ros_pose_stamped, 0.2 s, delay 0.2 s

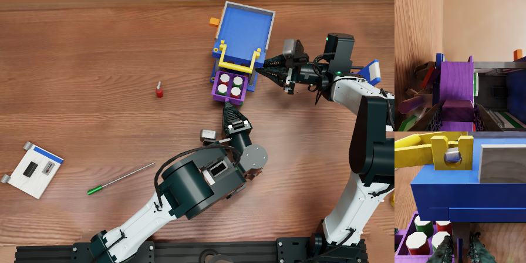R 449 -131 142, 27 95 -17, 96 -27 1, 12. L 369 -43 74, 96 26 0, 0 -2 100, 22. Camera 18 46 899, 33 -1 -95, -3 -100 0
right_pose: {position: {x: 0.4485, y: -0.1313, z: 0.1424}, orientation: {x: -0.608, y: -0.465, z: -0.515, w: 0.386}}
right_gripper: {position: 0.0117}
left_pose: {position: {x: 0.3688, y: -0.0433, z: 0.0738}, orientation: {x: 0.433, y: 0.558, z: 0.566, w: 0.424}}
left_gripper: {position: 0.0220}

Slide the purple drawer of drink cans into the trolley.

right_pose: {position: {x: 0.4469, y: -0.1295, z: 0.1421}, orientation: {x: -0.605, y: -0.468, z: -0.514, w: 0.388}}
right_gripper: {position: 0.0004}
left_pose: {position: {x: 0.3722, y: -0.0483, z: 0.0785}, orientation: {x: 0.431, y: 0.557, z: 0.561, w: 0.434}}
left_gripper: {position: 0.0105}
